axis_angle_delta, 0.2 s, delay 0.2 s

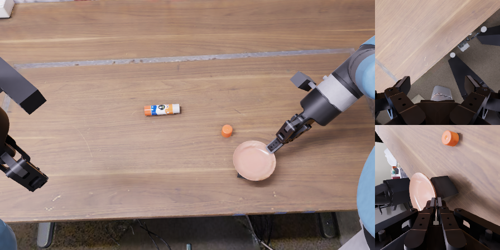R 427 -209 90, -37 64 -68, 34 -58 -74, 3. L 328 251 313, 1 2 -100, -68 -74 -2, 85. Camera 155 5 752, 45 -2 -89, -5 -100 -1

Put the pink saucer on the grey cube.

right position: 0.0 0.1 -0.9; rotation: 0.46 0.89 -0.03 0.3; gripper: 0.0
